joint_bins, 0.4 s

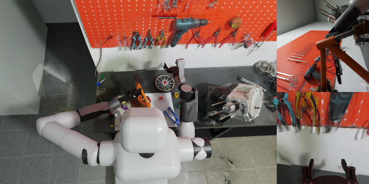R joints 11 8 3 -117 7 51 8, 572 -215 241, 96 15 -25, 15 -99 -2, 70. L joints -69 59 110 -111 28 -12 50, 361 2 274, 32 -88 34, 3 -35 -94, 14. Camera -117 42 1152, 47 -3 -88, -5 -100 1

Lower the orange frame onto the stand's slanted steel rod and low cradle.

128 128 128 128 128 128 128 255 129 128 129 127 128 129 128 0
